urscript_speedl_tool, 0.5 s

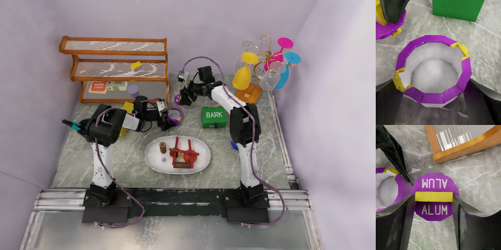R 12 877 650, -81 54 23, 28 1 96, 50. L -35 941 562, 94 23 26, 27 -2 -96, 78. Camera 976, 4 87 48, 100 -5 0

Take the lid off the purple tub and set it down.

speedl(in_tool([-0.081, -0.026, 0.043, 0.08, -0.06, 0.04]), a=5) # right
rq_move(233) # right
speedl(in_tool([0.001, 0.001, 0.000, 0.00, 0.00, 0.00]), a=5) # left
rq_move(149) # left
